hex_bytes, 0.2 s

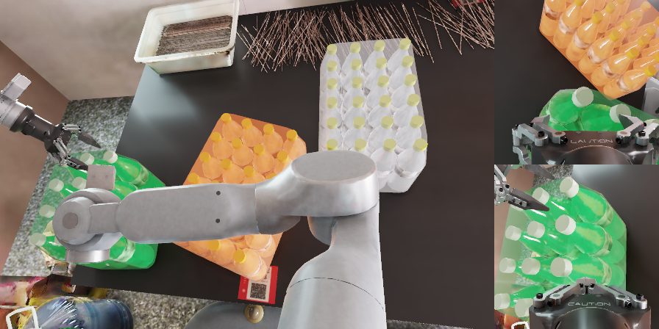R -462 604 213, -50 81 30, 86 51 5, 0. L -531 587 368, 50 85 -17, 28 -34 -90, 101. Camera 858, -18 87 46, 98 21 0

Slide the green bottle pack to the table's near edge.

78F7DA7EF7F87E07D1FFF7BA8528067E57F981A001
